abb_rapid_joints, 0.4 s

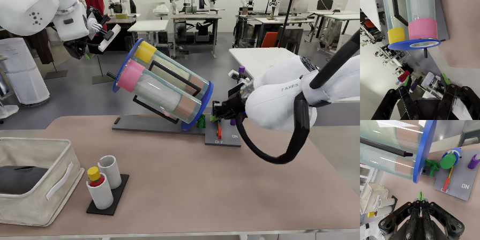R joints 85 -24 -62 -150 2 178 9, 510 -153 160, 46 54 -71, 24 -84 -48, 0. L joints -8 -19 -10 -122 23 143 83, 590 247 396, 70 5 -71, -66 45 -61, 86. Camera -94 -39 568, 82 1 -57, 0 -100 -2
T_ROB_R: MoveAbsJ [84.6,-24.5,-61.7,-150.2,2.4,178.1,9.5], vmax, fine, tool0;
T_ROB_R: g_MoveTo 0.0;
T_ROB_L: MoveAbsJ [-7.7,-19.4,-9.8,-121.8,23.2,143.3,83.0], vmax, fine, tool0;
T_ROB_L: g_MoveTo 86.0;

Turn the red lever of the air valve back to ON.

T_ROB_R: MoveAbsJ [90.3,-27.9,-71.1,-150.4,-4.8,176.9,-5.5], vmax, fine, tool0;
T_ROB_L: g_MoveTo 86.4;
